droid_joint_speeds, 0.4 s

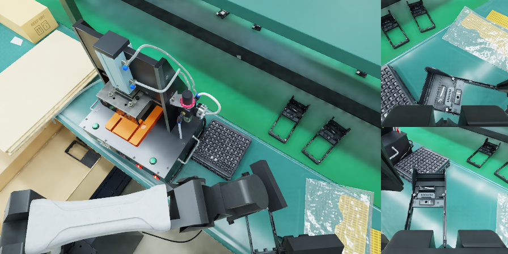R joints -31 80 56 -40 -47 -55, 304 -283 119, 63 47 -62, 58 -82 -3, 3. L joints -49 111 98 -34 -6 -5, 337 -159 151, 52 -45 -73, -66 -75 -1, 4. Camera 202 -94 745, 37 22 -90, 51 -86 0

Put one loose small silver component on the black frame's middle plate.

[0.00, 0.00, 0.00, 0.00, 0.00, 0.00, 1.00, 0.00, -0.01, -0.01, 0.02, 0.01, 0.00, 1.00]
